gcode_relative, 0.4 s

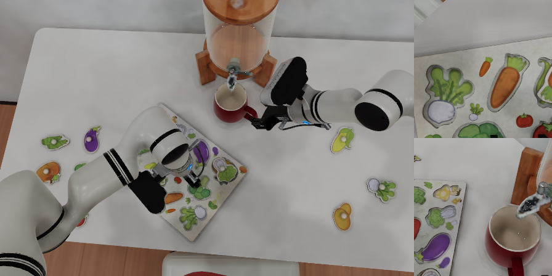R 433 -70 106, 29 44 -85, 83 -55 0, 48. L 302 112 16, 0 -1 -100, 74 67 0, 51. Camera 156 18 836, 28 5 -96, 0 -100 -5

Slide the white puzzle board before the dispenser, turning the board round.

T1 G91 G1 X-0.3 Y-0.3 Z0.4 A0.0 B0.0 C0.0 S47.9
T2 G91 G1 X0.0 Y0.0 Z0.0 A0.0 B0.0 C0.0 S49.7
